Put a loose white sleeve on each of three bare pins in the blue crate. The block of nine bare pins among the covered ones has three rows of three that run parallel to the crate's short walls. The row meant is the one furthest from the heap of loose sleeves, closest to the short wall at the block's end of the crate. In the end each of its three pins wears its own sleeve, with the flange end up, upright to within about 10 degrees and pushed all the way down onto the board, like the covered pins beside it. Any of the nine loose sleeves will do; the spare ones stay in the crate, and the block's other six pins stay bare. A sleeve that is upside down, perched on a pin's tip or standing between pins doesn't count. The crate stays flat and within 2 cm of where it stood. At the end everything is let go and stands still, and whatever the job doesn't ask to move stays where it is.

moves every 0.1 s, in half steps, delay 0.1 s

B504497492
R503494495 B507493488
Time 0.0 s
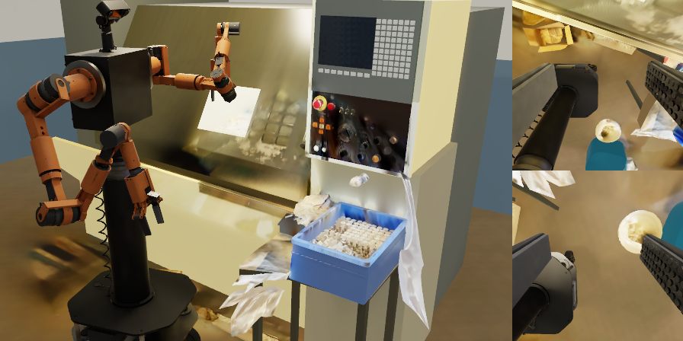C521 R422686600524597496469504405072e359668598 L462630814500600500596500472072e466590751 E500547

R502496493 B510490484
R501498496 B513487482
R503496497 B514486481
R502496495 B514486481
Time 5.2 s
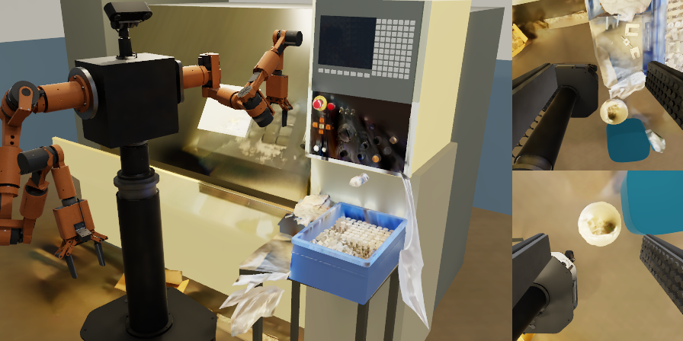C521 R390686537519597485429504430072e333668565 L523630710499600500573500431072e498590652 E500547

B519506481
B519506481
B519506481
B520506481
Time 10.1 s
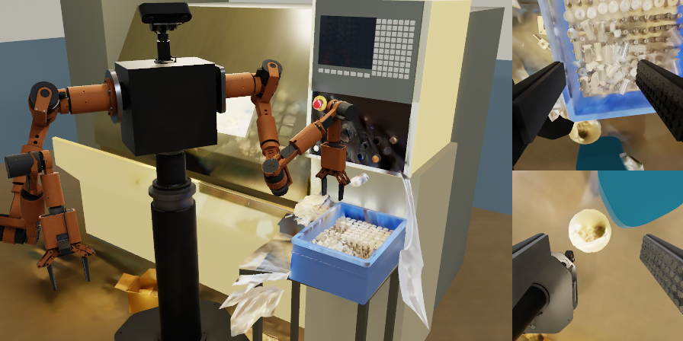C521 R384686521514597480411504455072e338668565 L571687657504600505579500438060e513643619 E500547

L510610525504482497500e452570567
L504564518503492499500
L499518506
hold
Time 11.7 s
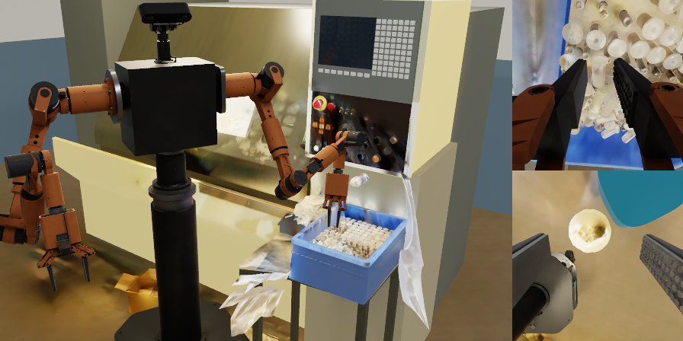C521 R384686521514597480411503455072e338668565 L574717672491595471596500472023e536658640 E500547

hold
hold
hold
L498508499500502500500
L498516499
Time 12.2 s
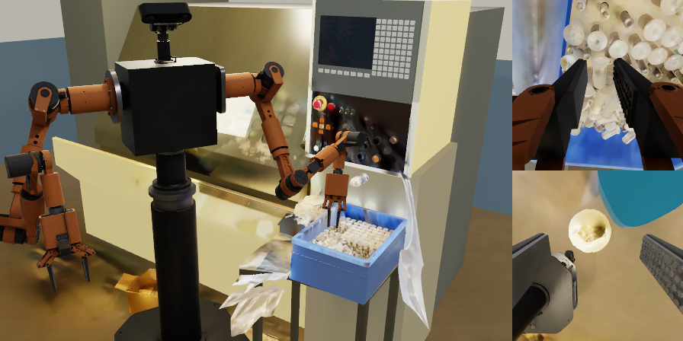C521 R384686521514597480411503455072e338668565 L575718672492595471596500472023e536658640 E500547

L498518499499502502500
L497516501
L499514502
L500512500e505490489
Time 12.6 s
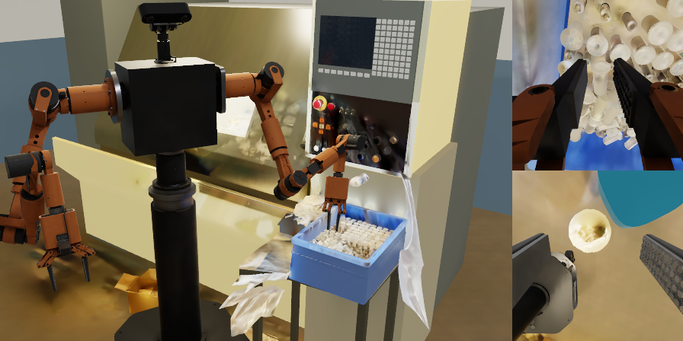C521 R384686521514597480411503455072e338668565 L574721672491595471596501471023e535658640 E500547

L499510497e506488483
L499508493
L497506492
L497504489
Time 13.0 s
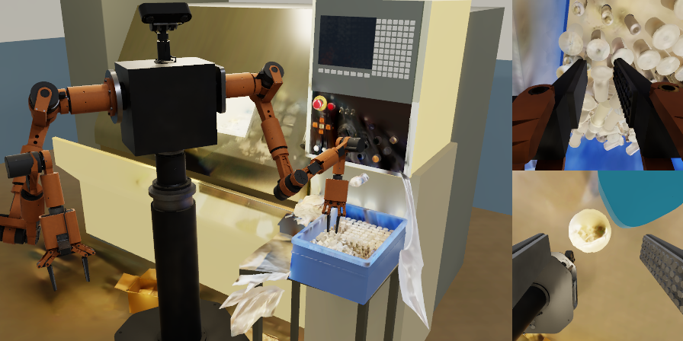C521 R384686521514597480411503455072e338668565 L574723672490595471596501471023e535657638 E500547

L499502493
hold
hold
hold
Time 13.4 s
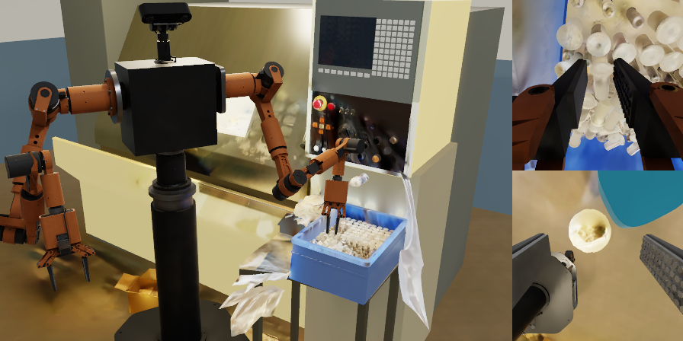C521 R384686521514597480411503455072e338668565 L574723671490595471596501471023e535657638 E500547

L500500500500502500495
L500500500500502500495
L500500500500500500495
L500500500500500500493
L498500499500500500495
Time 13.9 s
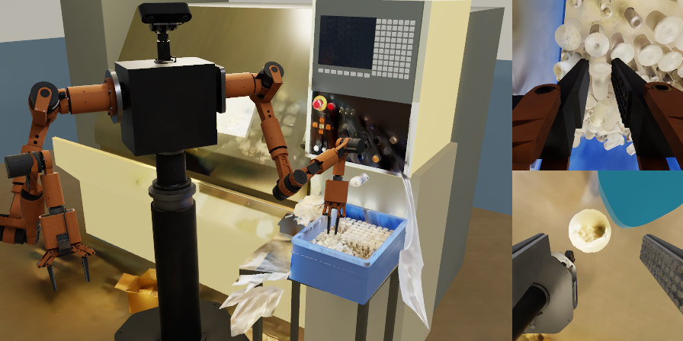C521 R384686521514597480411503455072e338668565 L574723671490595471596500471019e535657638 E500547

L500500500500500500493
L500500500500500500495
L500500500500500500495
L500500500500500500506
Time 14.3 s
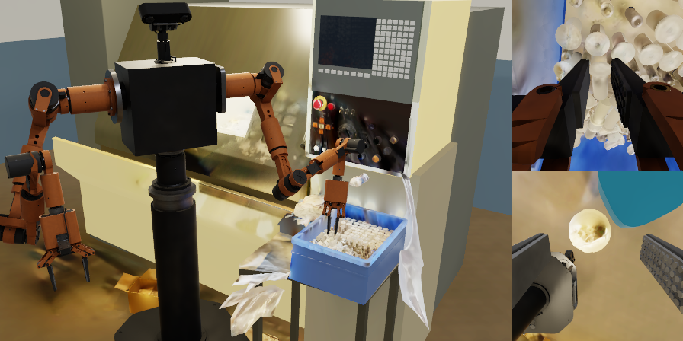C521 R384686521514597480411503455072e338668565 L574723671490595471596501470019e535656637 E500547

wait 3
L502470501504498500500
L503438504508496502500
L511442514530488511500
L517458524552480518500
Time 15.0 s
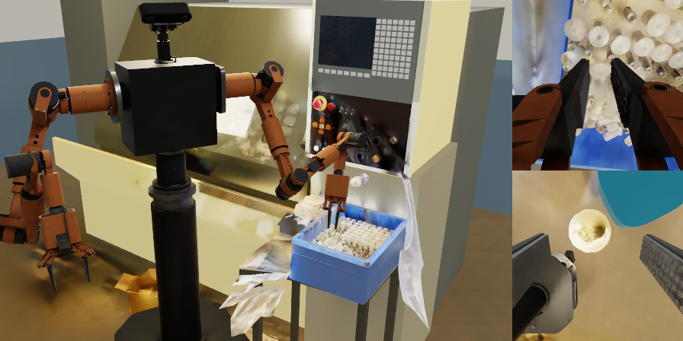C521 R384686521514597480411504455072e338668565 L574714673488597481597508477016e535654634 E500547

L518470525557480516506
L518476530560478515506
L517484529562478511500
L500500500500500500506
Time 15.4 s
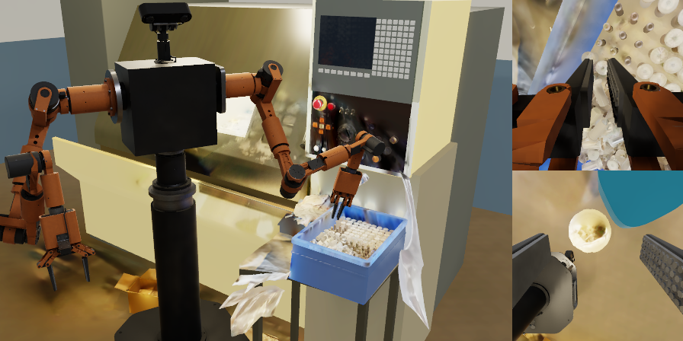C521 R384686521514597480411504455072e338668565 L578709679476595522597524503011e533649628 E500547

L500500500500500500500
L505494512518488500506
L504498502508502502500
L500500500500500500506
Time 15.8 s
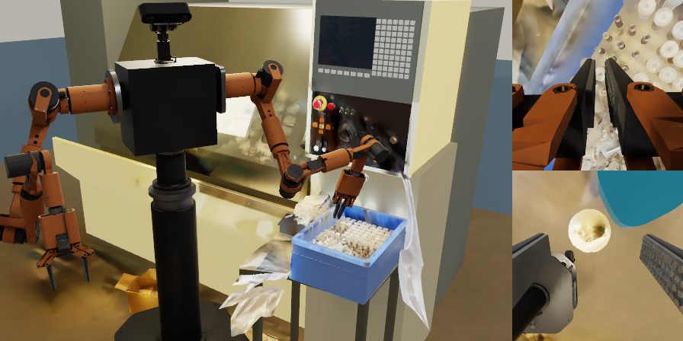C521 R384686521514597480411503455072e338668565 L578709679476595522597524502007e532648626 E500547

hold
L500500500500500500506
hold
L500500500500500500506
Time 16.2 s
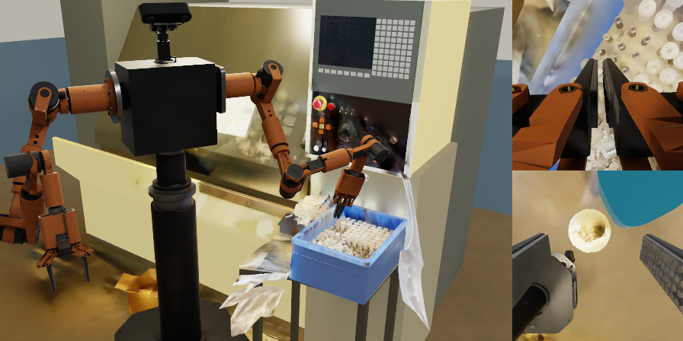C521 R384686521514597480411503455072e338668565 L578709679476595523597524502003e532648626 E500547

hold
L500500500500500500506
hold
L500500500500500500506
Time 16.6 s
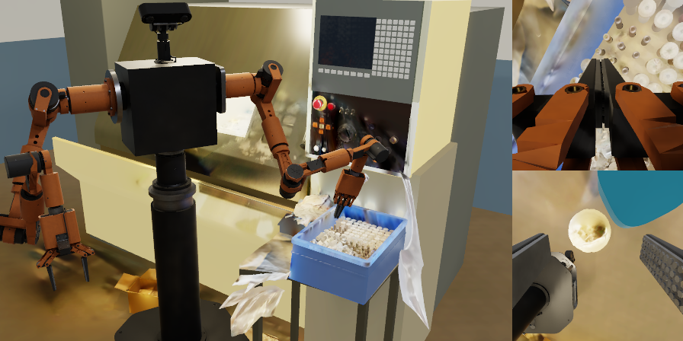C521 R384686521514597480411503455072e338668565 L578709679476595523597524502000e532648626 E500547

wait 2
L498476495498504499540
L497450489496508498540
L491464473488526492540
L486486457482542486533
L483494451483546485521
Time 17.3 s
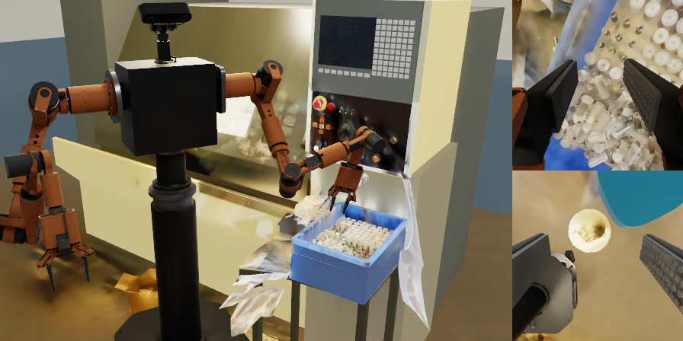C521 R384686521514597480411503455072e338668565 L577702673486597518597518482050e526647624 E500547

L483494451483548485511
L480494452484548483500e418526519
L480494452487548482500e415534531
L487498473494528490500
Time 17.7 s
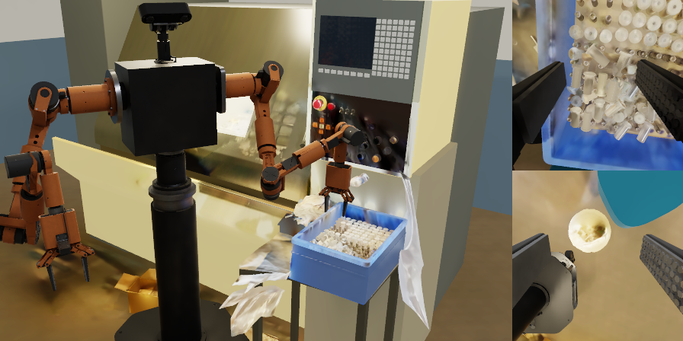C521 R384686521514597480411503455072e338668565 L573701663504600509585501447060e512650625 E500547

L496500494499506497500
hold
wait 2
L502514510487474498495
L501526516475448496495
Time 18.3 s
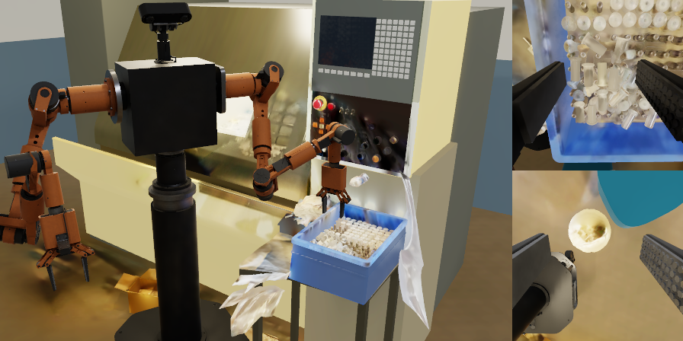C521 R384686521514597480411503455072e338668565 L572702662505600504587498451059e508654629 E500547

L502528519472442497495
L504528518473444500493e501562604
L500530527473444504493
R500498504 L498526526472446506493
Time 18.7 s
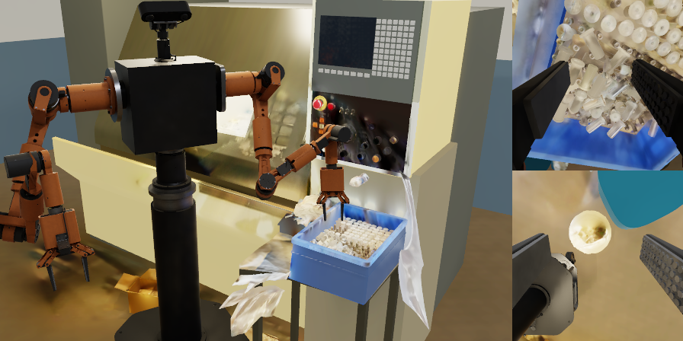C521 R384686521514597480410504456072e337667567 L573709666506599486600493495049e511659639 E500547

L500524522472446506493
R501504498 L496524521473448509493
R500514500 L495528518484470505493e522494491
R500514500 L500524504493486501493
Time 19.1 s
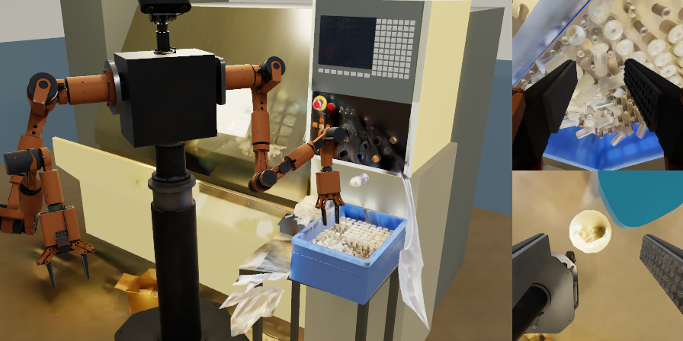C521 R384684521514597480411504456072e336663570 L572715670509596472595500530040e511659645 E500547

R500510500 L501518498497494501493
R500506500 L500516500499500502493e521478468
L500508500500500500493e522480471
L500500496500498500493
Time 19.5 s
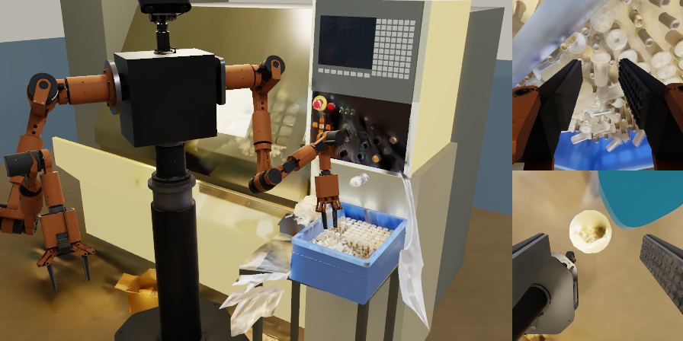C521 R384686521514597480411504456072e335664570 L573718670509595471595501532030e514656641 E500547

hold
hold
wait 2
L502506501
L499514502498502499500
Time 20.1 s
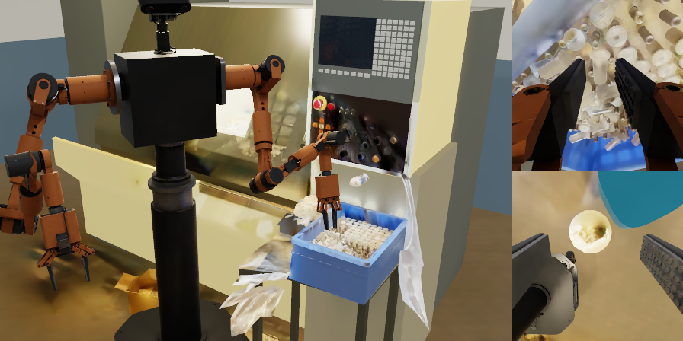C521 R384686521514597480411504456072e335664571 L573718670510595471595500532026e516655639 E500547

L499514502e521482477
L499512502e529474465
L499510497
L502510496
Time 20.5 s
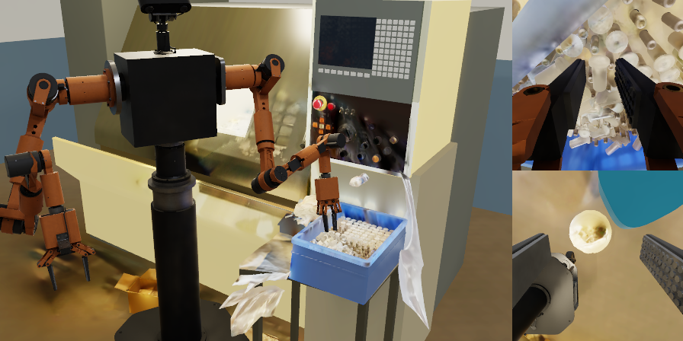C521 R384686521514597480411504455072e335664571 L573721670510595470595500532026e519652636 E500547

L500510500e524478474
L500510500e535470466
L503504495
hold
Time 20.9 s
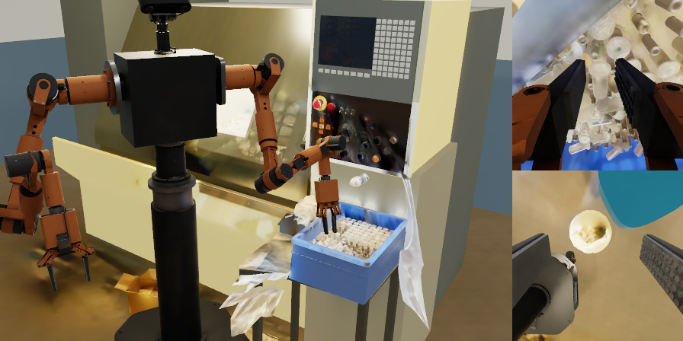C521 R384686521514597480411504455072e335664570 L573723671510595470595500532026e522650633 E500547

hold
hold
L500500500500500500495
L500500500500500500495
L500500500500500500493
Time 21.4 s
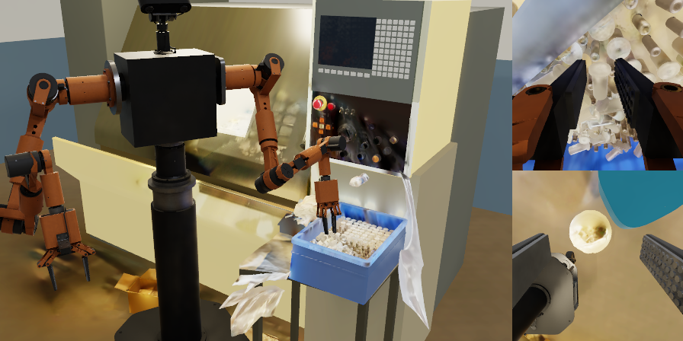C521 R384686521514597480411504455072e335664570 L573723671510595470595500532022e522649633 E500547

L500500500500500500493
L500500500500500500493
L500498500500500500493
L500498500500500500495
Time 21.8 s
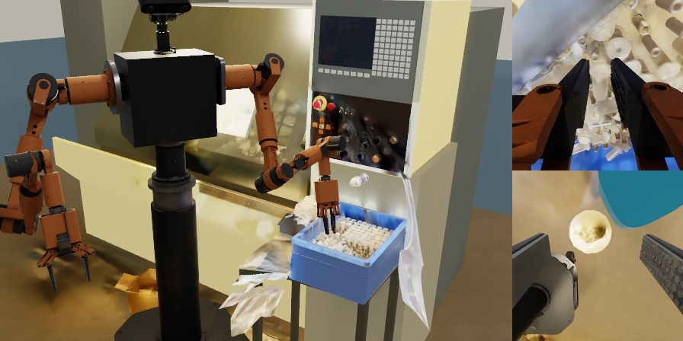C521 R384686521514597480411504455072e335664570 L573723671510595470595500532018e522649633 E500547

L500500500500500500495
L500500500500500500506
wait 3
L502470501504500502500
L504440502508500502500
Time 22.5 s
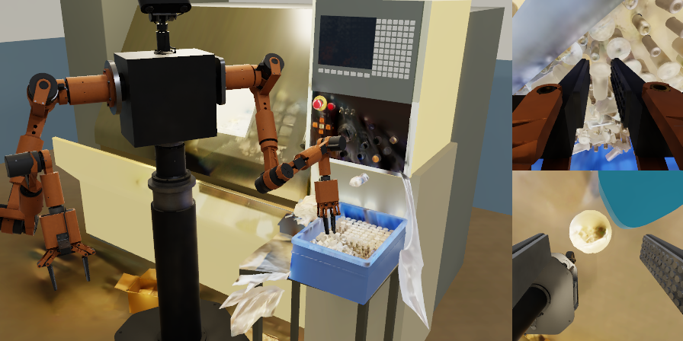C521 R384686521514597480411504455072e335664570 L572721671509595472595501532018e523648631 E500547

L514444512529500510500e504468466
L519458523549500518500e504448444
L527464523554498521500
L520474531558498523500
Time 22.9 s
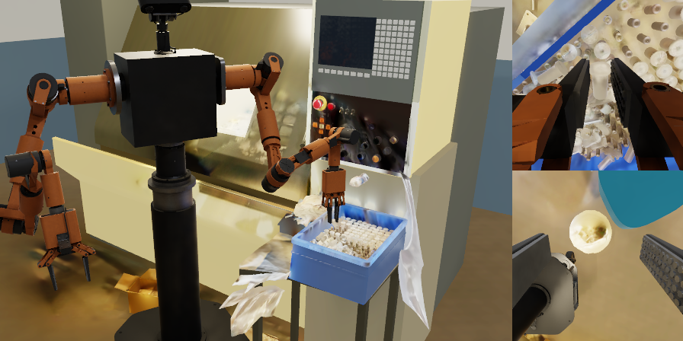C521 R385686521514597480411504455072e335664570 L576711676497600501594502535018e523642625 E500547

L519484532561500522500
L517490533561502522500
L517498533560502524500
L518502534558500523500
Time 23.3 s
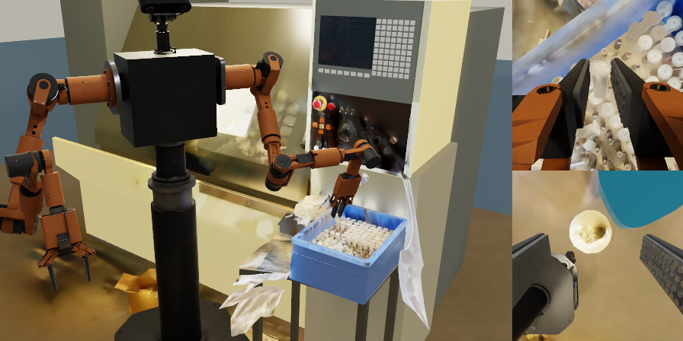C521 R385686521514597480411504455072e335664570 L579709682480587545593502537018e524640623 E500547

L521506538559502521500e544530541
L519506537559500521500e559532551
L517508536554500521500
L518508534547502518500
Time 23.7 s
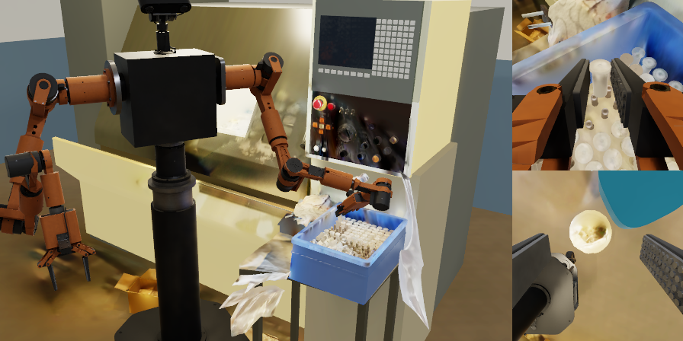C521 R385686521514597480411504455072e335664570 L584711689470557576593499538018e534645631 E500547

L510512521527502509500
L503514508507500504500
L500512500
L500510500
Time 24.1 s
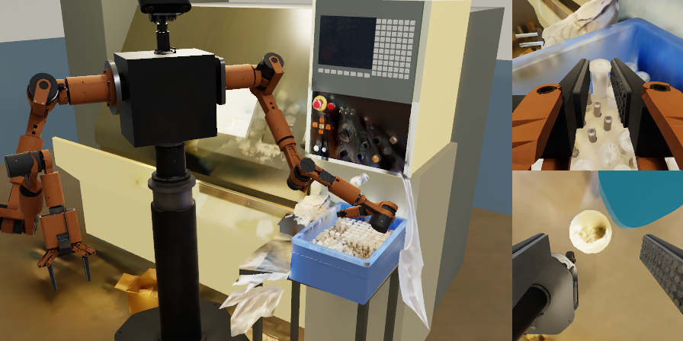C521 R385686521514597480411504455072e335664570 L585714692468546583593499537018e542647637 E500547

L502506501
hold
hold
hold
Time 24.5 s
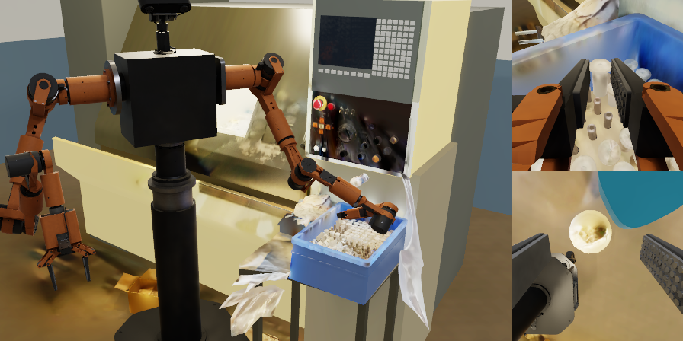C521 R385686521514597480411504455072e335664570 L585715692468546583593499537018e543647638 E500547

hold
L498500499
L498502499
L498504499
L498504499
L498504499
L498504499
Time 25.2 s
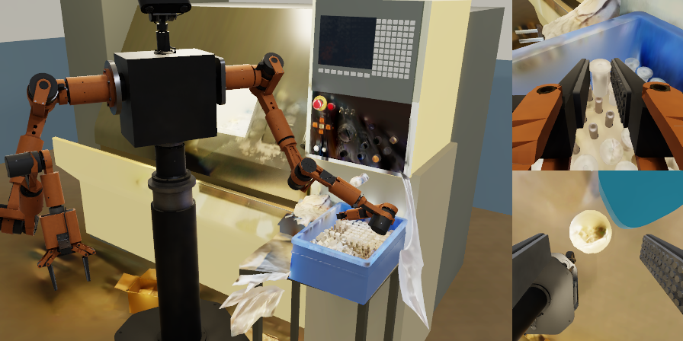C521 R385686521514597480411504455072e335664570 L585715692468546583593499537018e543647638 E500547

L498504499
L498504499
L498504499
L498504499
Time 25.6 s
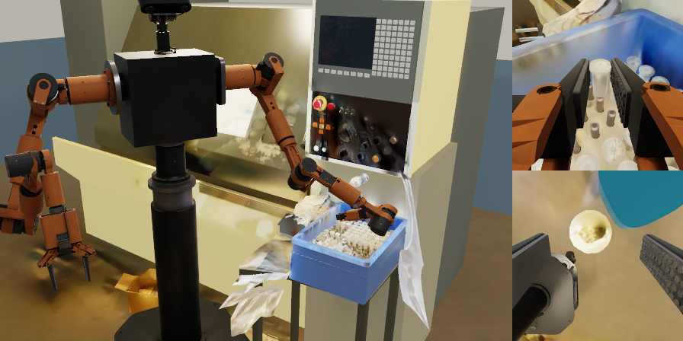C521 R385686521514597480411504455072e335664570 L585716692467546583593499537018e543647638 E500547

L498504499
L500504500
L500506500
hold
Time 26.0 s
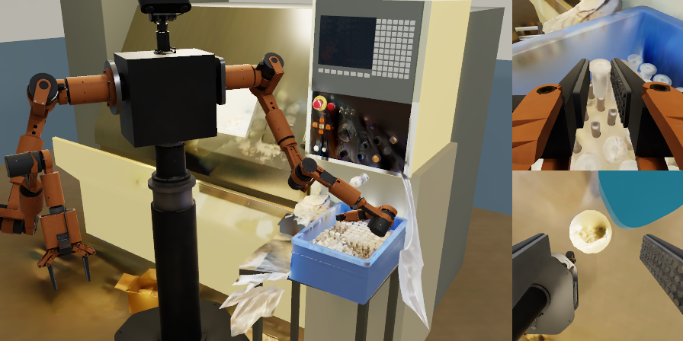C521 R385686521514597480411504455072e335664570 L585717692467546583593499537018e544647639 E500547

L498502499
L500504500
L500504500
L500504500
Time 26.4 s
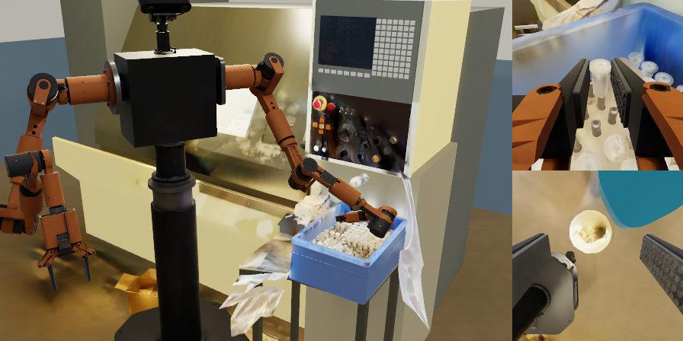C521 R385686521514597480411504455072e335664570 L585718692467546583593499537018e544647639 E500547

L500504500
L498506499
L498506499
L500506500
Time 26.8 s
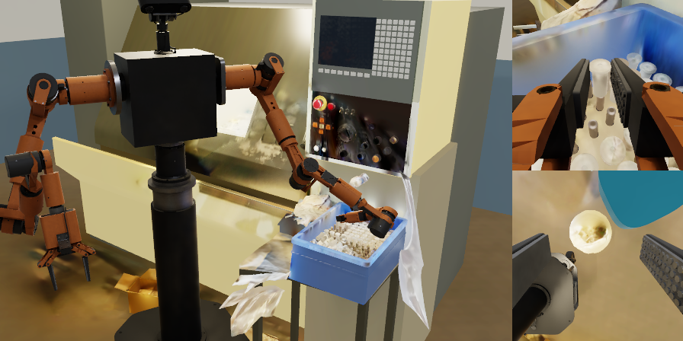C521 R385686521514597480411504455072e335664570 L585718692467545583593498538018e545647640 E500547

L500500500
hold
hold
hold
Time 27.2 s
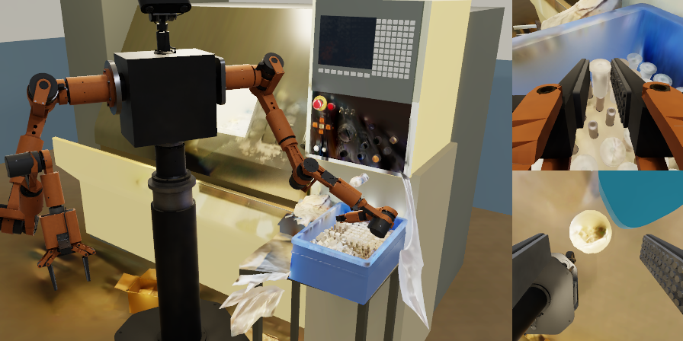C521 R385686521514597480411504455072e335664570 L585718692467545583593498538018e545647639 E500547

hold
L500490500
L500478500
L499482497
L499490497
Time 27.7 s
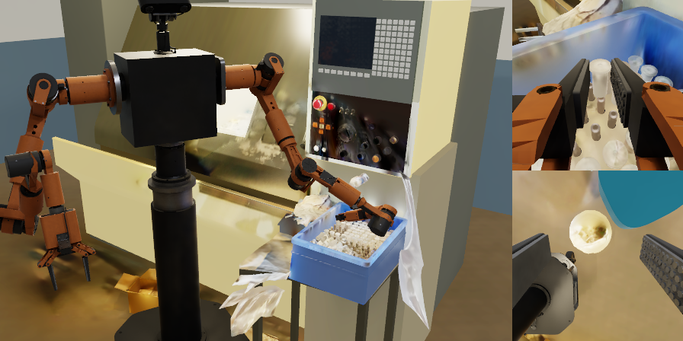C521 R385686521514597480411504455072e335664570 L584716692467546582593499537018e543647639 E500547

L500500500
L499506502
L499504502
hold
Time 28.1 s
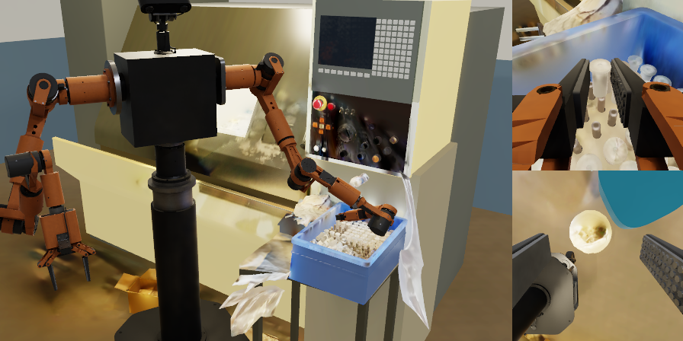C521 R385686521514597480411504455072e335664570 L584716692467546582593499537018e543647638 E500547

hold
hold
L501500498
L503502499
hold
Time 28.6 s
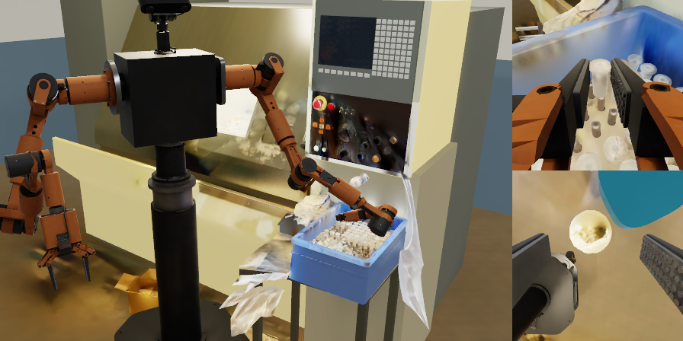C521 R385686521514597480411504455072e335664570 L585717692467546582593499537018e544647638 E500547

L503502499
hold
hold
hold
